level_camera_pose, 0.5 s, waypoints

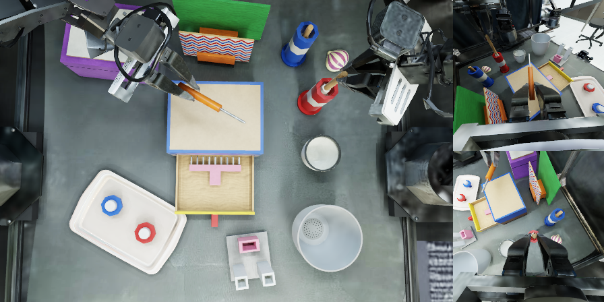R 212 498 169, -55 81 21, 41 3 91, 10. L -43 518 144, 74 50 -45, -52 0 -85, 12. Camera 700, 3 100 8, 100 -3 0
R553625292445581521541503591010 L489630286574550455448500415012

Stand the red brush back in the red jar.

R554641292445581521541505591000 L489630286574550454447500415000
